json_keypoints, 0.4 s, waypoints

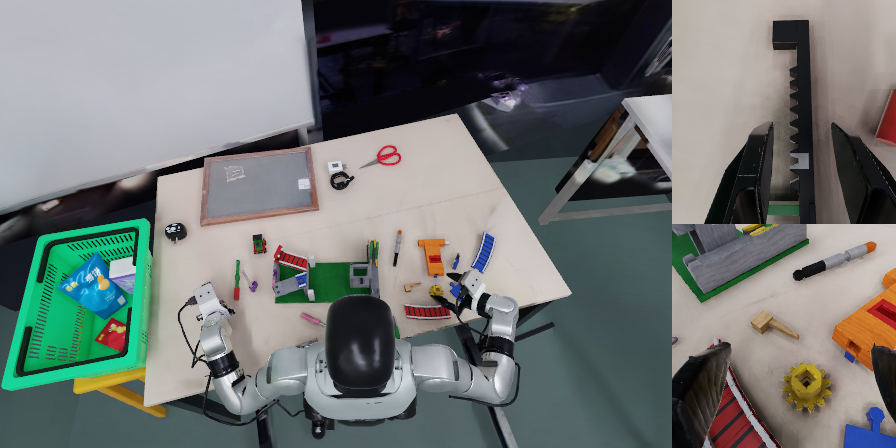R 251 -240 67, 55 73 -42, 77 -63 -9, 82. L 217 394 35, 61 32 -73, 47 -88 0, 32. Camera -153 31 1095, 51 2 -86, -1 -100 -2
{"right": {"points": [185.2, -327.3, 117.1, 211.7, -208.1, 71.6, 290.1, -272.3, 62.7]}, "left": {"points": [143.8, 354.7, 121.7, 228.7, 370.7, 34.4, 204.6, 416.4, 34.6]}}

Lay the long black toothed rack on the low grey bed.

{"left": {"points": [163.0, 364.9, 98.5, 247.4, 381.3, 11.1, 223.7, 425.8, 11.2]}}
